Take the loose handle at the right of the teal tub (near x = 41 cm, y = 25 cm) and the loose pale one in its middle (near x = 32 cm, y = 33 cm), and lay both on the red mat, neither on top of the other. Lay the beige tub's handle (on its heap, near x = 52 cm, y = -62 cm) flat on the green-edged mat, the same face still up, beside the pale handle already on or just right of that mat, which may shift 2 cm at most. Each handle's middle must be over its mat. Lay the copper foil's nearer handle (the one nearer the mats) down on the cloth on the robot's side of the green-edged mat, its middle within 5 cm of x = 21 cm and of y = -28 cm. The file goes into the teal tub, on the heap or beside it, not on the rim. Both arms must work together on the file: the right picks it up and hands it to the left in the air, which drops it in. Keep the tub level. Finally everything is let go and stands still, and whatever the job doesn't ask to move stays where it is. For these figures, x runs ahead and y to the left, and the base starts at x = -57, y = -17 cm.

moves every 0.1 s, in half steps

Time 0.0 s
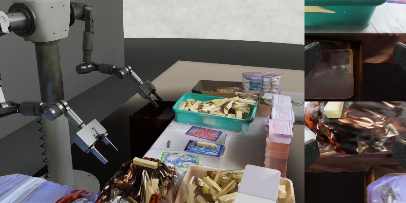C520 R454696591570567475464503407094e326652635 L516706792568568474465499406094e390655847 E500545

R499496492507508508460 L489496498505504507460
R492500486513516517460 L473494491510508515460
R495498487509512513471 L477496492508508514474
R496498489511512513487 L479496491507508512490
R494498483514516518495 L474494493510510515500
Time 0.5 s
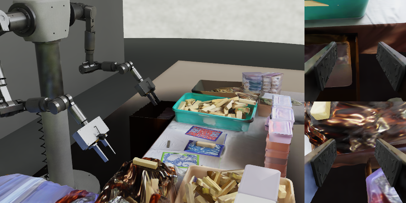C520 R453695586558577475453507412048e336650634 L511704791558577475459501409050e396654849 E500545

R497496486509514513500 L478494493509508513500
R497496486511514513500 L478494493509508512500
R492498484514516518500 L473494491510510515500
R493498488510514515500 L478496493508508514500
R495496487511514513500 L480494493507506512500
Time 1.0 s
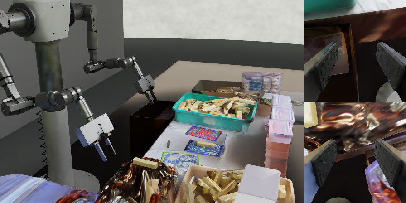C520 R453693582544587477440509420047e350644631 L506702789546586477452502412049e405652849 E500545

R494496483513516516500 L474492493510508515500
R494498485510512515500 L478494493509508513500
R495498487510512513500 L480494493507508512500
R494496485512516515500 L476494492508508514500
R492496486512514515500 L478494493510508513500
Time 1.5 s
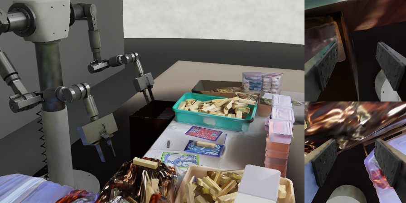C520 R452691579531593482430509429047e361638627 L500700787534592481446502416049e413651846 E500545

R495500491505508509500 L488498496505504507500
R495500491505508507500 L488498496504504505500
R492500490508510510500 L483498496506506510500
R494498490507510512500 L483498496506506510500
R494500490506510510500 L485498495505504509500
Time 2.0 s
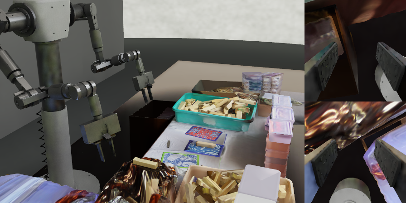C520 R452690577521597487424508436047e370630622 L497698786525596485442502419049e420649843 E500545

R495502491505508507500 L488498496505504507500
R492492497510512513500 L493488498509508512500
R492482501517520521500 L494480500512510519500
R496474500517522521500 L497474499512512519500
R495472498517520521500 L498472501514512518500
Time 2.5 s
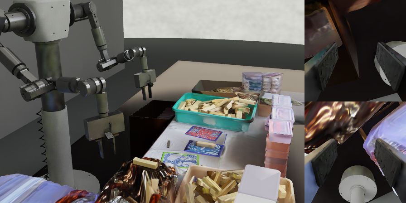C520 R452686577507600496415504447047e380618617 L495694786512599491436501424049e430644839 E500545

R495486498510512513500 L500484500509506512500
R495496498
R493504498 L498504501
R493506498 L496504501
R494506500 L496504501
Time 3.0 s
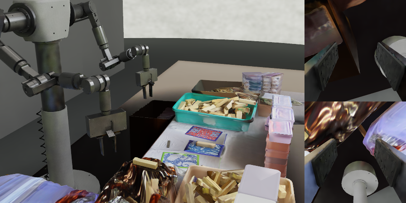C520 R453682576502600500412502452047e384611613 L496692786506600494433500425049e435641836 E500545

R491506499
R496504500
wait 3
B505500500
B510501500
B514501500
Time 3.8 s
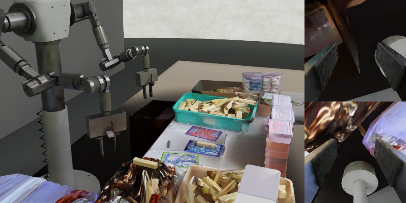C520 R452683576502600500412502452047e385611613 L496692785506600494433500426049e435642836 E500545

B518501500
B519502500
B519502500
B519503500
B519502500
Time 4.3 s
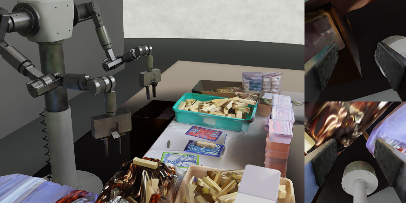C520 R458683574502600500412502452047e391611611 L502692783506600494433500426049e441642834 E500545

B519502500
B519502500
B518502500
B518503500
B518503500
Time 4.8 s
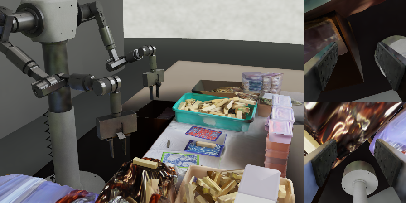C520 R464683572502600500412502452047e397611610 L508692782506600494433500426049e447642832 E500545

B519503500
B519502500
B519502500
B519502500
B519502500
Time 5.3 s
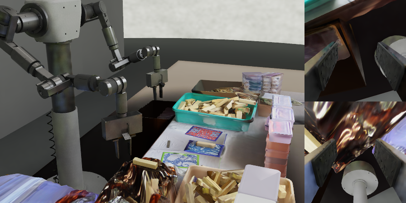C520 R470683571502600500412502452047e402611608 L513692780506600494433500426049e453642831 E500545

B519503500
B519503500
B519503500
B519502500
B518502500
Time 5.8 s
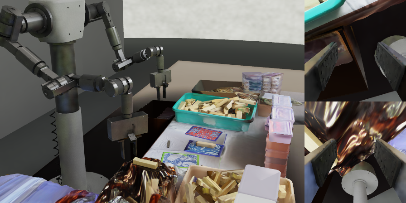C520 R476683569502600500412502452047e408611606 L519692778506600494433500426049e459642829 E500545

B518502500
B518502500
B519502500
B519503500
B519503500
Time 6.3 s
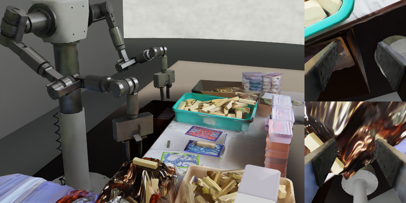C520 R482683567502600500412502452047e414611605 L525692777506600494433500426049e464642827 E500545

B519503500
B519502500
B519502500
B519502500
B519502500
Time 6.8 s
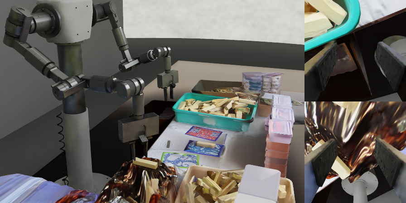C520 R487683566502600500412502452047e420611603 L531692775506600494433500426049e470642826 E500545

B519503500
B518503500
B518503500
B518502500
B519502500
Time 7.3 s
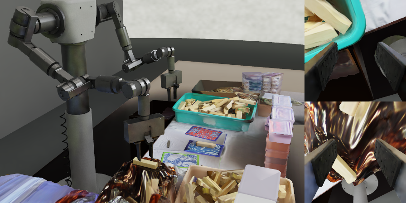C520 R493683564502600500412502452047e426611601 L537692773506600494433500426049e476642824 E500545

B519502500
B519502500
B519502500
B519502500
B519503500
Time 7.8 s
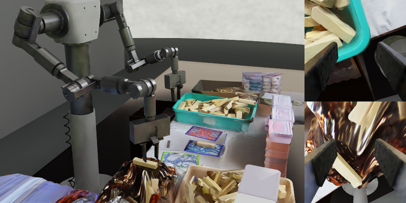C520 R498683563502600500412502452047e431611600 L542692772506600494433500426049e481642822 E500545

B519503500
B519503500
B519502500
B519502500
B518502500
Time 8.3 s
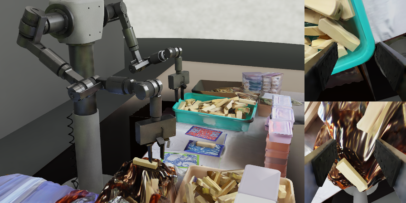C520 R505683561502600500412502452047e437611598 L548692770506600494433500426049e488642821 E500545

B518502500
B518503500
B519503500
B519503500
B519502500
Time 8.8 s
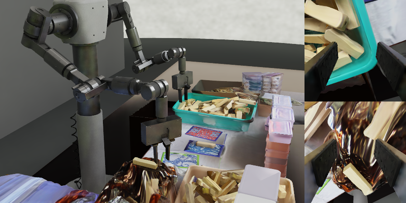C520 R511683559502600500412502452047e443611596 L554692768506600494433500426049e494642819 E500545

B519502500
B519502500
B519502500
B519502500
B519502500
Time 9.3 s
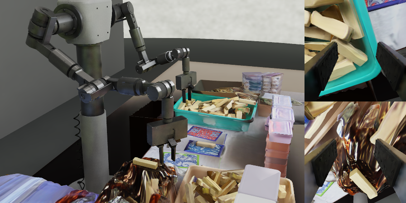C520 R516683558502600500412502452047e448611595 L559692767506600494433500426049e499642817 E500545

B519503500
B519503500
B518503500
B518502500
B518502500
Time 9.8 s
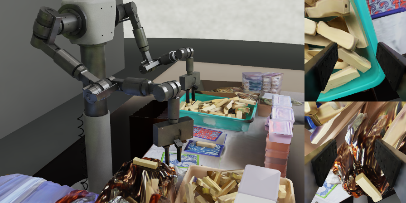C520 R522683556502600500412502452047e455611593 L566692765506600494433500426049e505642816 E500545

B519502500
B519502500
B519503500
B519503500
B519503500
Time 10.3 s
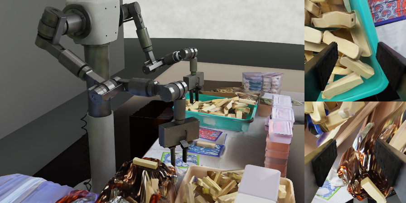C520 R528683554502600500412502452047e460611591 L571692763506600494433500426049e511642814 E500545

B519502500
B519502500
B519502500
B519502500
B519502500
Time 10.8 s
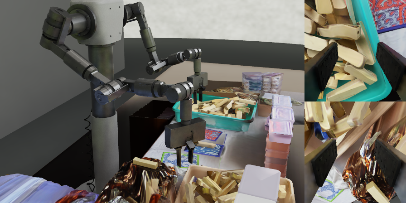C520 R534683552502600500412502452047e466611590 L577692762506600494433500426049e517642812 E500545

B518503500
B518503500
B518503500
B519502500
B519502500
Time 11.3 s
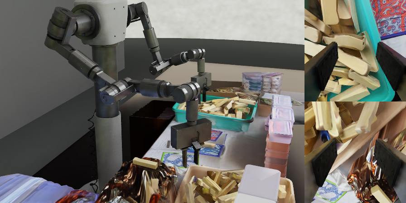C520 R540683551502600500412502452047e472611588 L583692760506600494433500426049e522642811 E500545

B519502500
B519502500
B519502500
B519502500
B519503500
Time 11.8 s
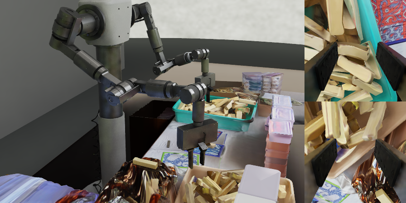C520 R545683549502600500412502452047e478611586 L589692758506600494433500426049e528642809 E500545

B519503500
B519503500
B518502500
B518502500
B518502500
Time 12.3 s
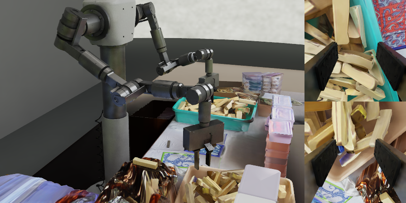C520 R551683547502600500412502452047e484611585 L595692757506600494433500426049e534642807 E500545

B519502500
B519503500
B519503500
B519503500
B519502500
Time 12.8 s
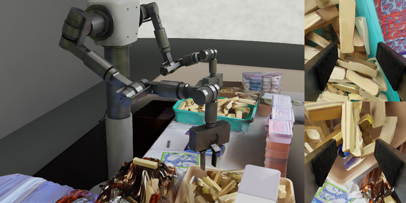C520 R557683546502600500412502452047e489611583 L600692755506600494433500426049e540642806 E500545

B514502500
B509501500
hold
hold
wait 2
R500510500 L498510505
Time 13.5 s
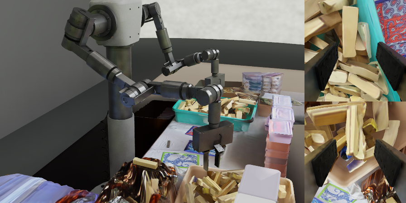C520 R560683545502600500412502452047e492611582 L603692754506600494433500426049e542642805 E500545

R501522502 L498520511500502500500
R503524501 L499524513
R503524501 L498524511500504500500
R503524501499502498500 L498524511
R503524501 L497524514
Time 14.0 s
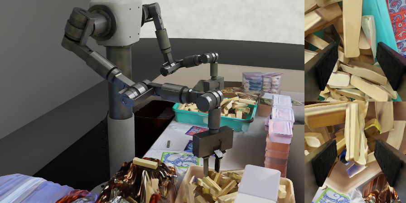C520 R560690545502600500412502453047e491612583 L602699758506600495431500427049e540643809 E500545

R503526503 L496524512500502500500
R503524503 L498526511500504500500
R503524501 L498526511
R503524501500502500500 L498526511500502500500
R502524499 L498526507
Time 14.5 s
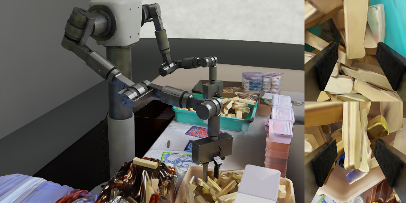C520 R560697546501600500411501454047e491612582 L601705760506600494430500429049e537644812 E500545

R502524499 L500526504500504500500
R502524499 L500526504
R500524500 L499526503
R500518500 L498522501
R500516500 L500518500
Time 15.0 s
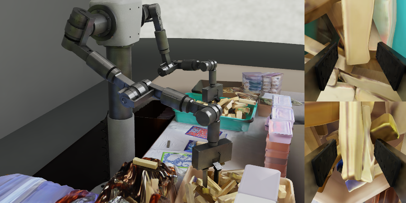C520 R560703546501600500411501454047e491611581 L601712761506600494429500430049e536645813 E500545

R502512499 L500512500
R501508497 L500508500
R499504498498500501460 L500504500500500500460
R500500500498500501460 L500502500500500500460
R503500501500500500465 L500502500500500500469
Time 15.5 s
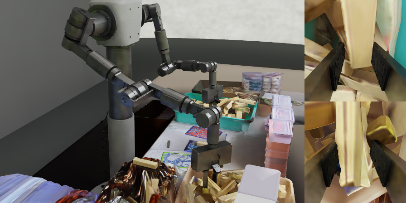C520 R559705545501600499411500455036e491610580 L602713761506600494429500430032e536645813 E500545

R500500500500500500465 L500500500500500500469
R501500497500500500465 L500500500500500500469
R500484500 L499484498
R500466500 L500466500
R500446511499484498466 L501444502501490502490
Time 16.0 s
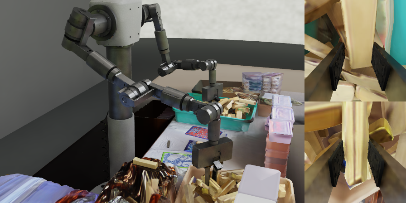C520 R560699545502600499412501452027e491611582 L601709761505600495429500429032e536645812 E500545

R498428518499466498474 L500428500504482505490
R494434552499464498474 L488432485505482507490
R491444581499464498474 L474442471505482507490
R490448592500462500490e493540565 L461444459505480507490
R490448590500464500490e498530561 L451444450505480507490
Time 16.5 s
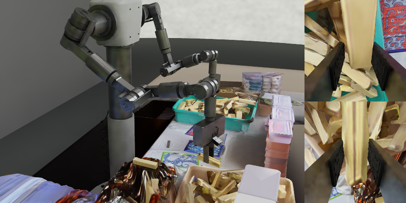C520 R559681562503600499434501424027e489621594 L594692755499600500444499417032e539643801 E500545

R490448592499464498490 L447444447505482507490
R492448591499464498490 L447442447505482507490
R496470551499480498490 L471468470503490503490
R500494511 L495494491
hold
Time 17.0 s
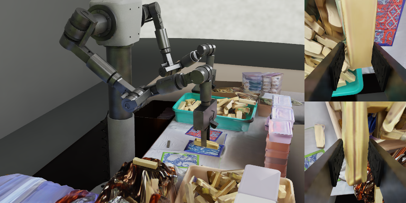C520 R558673577505600499451502413027e489624602 L586683747496600502453500412032e538642788 E500545

hold
hold
L495518491e491506499
L477568473e465518498
L450618455501498502490e438530500
L431640449e426534498
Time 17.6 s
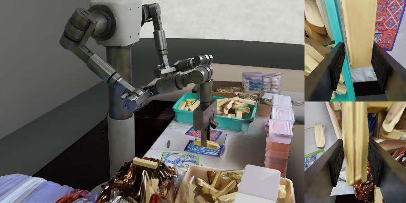C520 R558673577505600499451502413027e489624602 L579700740495600503454500411032e531646788 E500545

L430626456e429528500
L449584473500502500490e451518502
L477534490e479508502
L495506498
hold
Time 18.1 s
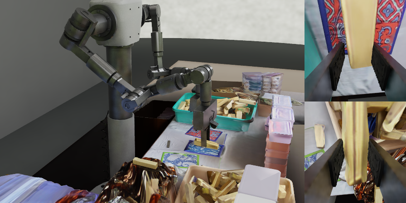C520 R558673577505600499451502413027e487625604 L570716735495600503453500412032e521650788 E500545

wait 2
R502530527498496501490e493512516
R507602600494484502490e470542555
R497674686495472504490e444566594
R475700746499468503490e427572614
R456674747504470499490e423560605
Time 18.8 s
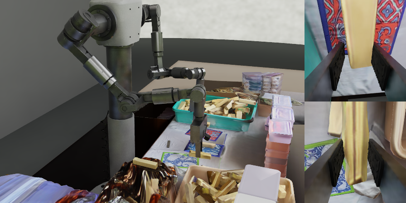C520 R555709616504600496468498405027e477637620 L570716735495600503452500412032e521650788 E500545

R460610674506480498490e444536571
R479542573504492499490e477514528
R498506511
hold
hold
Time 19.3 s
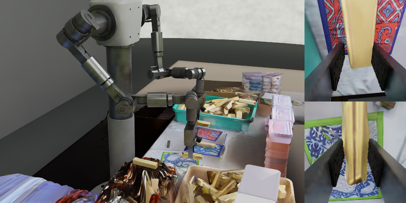C520 R551720634505600500474501403027e470641628 L570716735495600503453500412032e521650788 E500545

hold
R504508499 L502512499
R507514495 L502522499
R507518495 L501526502
R509518496499500503490 L501526502498500501490e507502519
R506518498 L500526500e510500520
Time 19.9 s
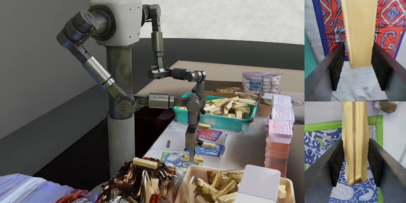C520 R552724632504600499474500403027e472640627 L571721735495600502453500412032e522650790 E500545

R504518499 L500528500
R500518500 L500522500
R500516500e499502487 L500516500
R500512500e499502486 L500512500
R503508501 L500508500
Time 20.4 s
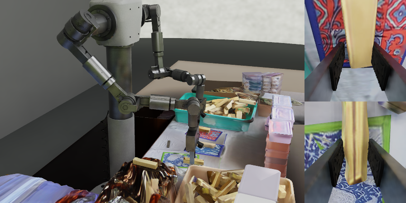C520 R553727633504600500474501403027e473640626 L571726735495600502453499412032e522650791 E500545

R502504499499500498515 L500504500500500500515e508500510
R500502500499500498515 L500502500500500500515e508500510
R498502501500500500508 L502502499499500498509
R500500500 L500500500
hold
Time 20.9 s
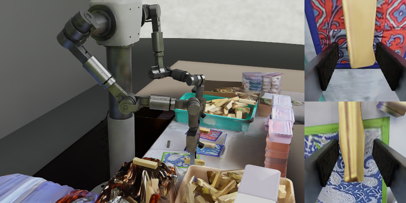C520 R554727632505600499474501403042e473640626 L571726735496600501453499412047e523650792 E500545

hold
R500484500 L502484499
R500468500 L500468500
R500448500501504502508 L500448500500484500511
R500432500501508502508 L500432500500470500511
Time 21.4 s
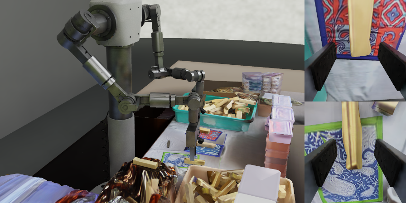C520 R553719632504600499473500404049e473640625 L571718735495600501461499408056e523650791 E500545

R481436484500508500500 L499436498500466500500
R462446470501508502500e473518470 L499444498499464498500
R447450456501508502500e466522462 L507446512499462498500e504498499
R437450449501506502500 L515448528500462500500e513498510
R435450448501508502500 L529448553500464500500
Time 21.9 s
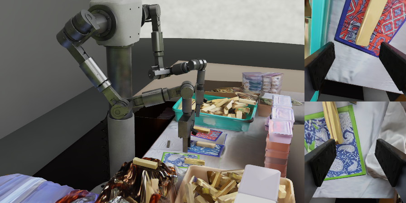C520 R542703622503600499466500406050e466644618 L573702740495600499495499400057e523649789 E500545

R436450450501508502500 L539448567499464498500
R436450450501508502500 L543448571501464497500
R437448447501508502500 L543448573501462497500
R437448447501508502500 L543448573499462498500
R436450450501510502500 L543446571499464498500
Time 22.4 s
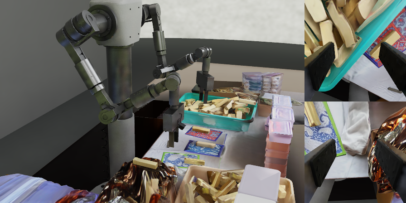C520 R524688609502600500458500409050e458647610 L585688760497600498531499405057e527648792 E500545

R463472471 L524470540500480500500
R493494492 L506494510
hold
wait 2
L523526532500496500500e504502526
L571582612503488501500e515500582
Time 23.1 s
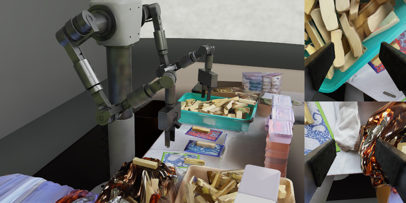C520 R521686605502600499456500410050e456647607 L589687765497600498537499407057e530647794 E500545

L602612679503480501500e523494620
L581582657499482498500e517490599
L533532573499490498500e507494545
L504506516
hold
